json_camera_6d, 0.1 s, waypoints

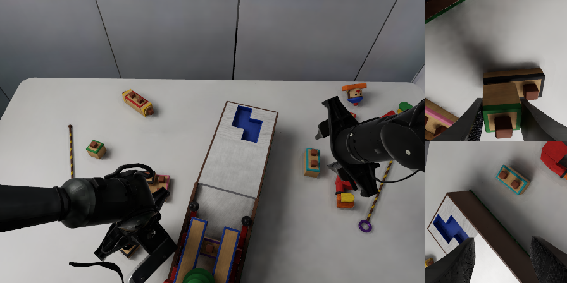R 214 15 565, -8 11 99, 36 93 -8, 50. L -155 179 630, -18 44 88, -63 63 -45, 31. Camera 665, 0 -58 -81
{"right": {"position": [0.214, 0.015, 0.565], "rotation": [0.929, -0.351, 0.116, 0.360, 0.929, -0.078], "gripper": 0.050}, "left": {"position": [-0.155, 0.179, 0.630], "rotation": [0.752, 0.639, -0.162, -0.633, 0.632, -0.446], "gripper": 0.031}}

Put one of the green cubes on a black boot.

{"right": {"position": [0.213, 0.015, 0.566], "rotation": [0.929, -0.350, 0.117, 0.359, 0.931, -0.065], "gripper": 0.049}, "left": {"position": [-0.158, 0.189, 0.638], "rotation": [0.751, 0.643, -0.149, -0.625, 0.620, -0.473], "gripper": 0.018}}
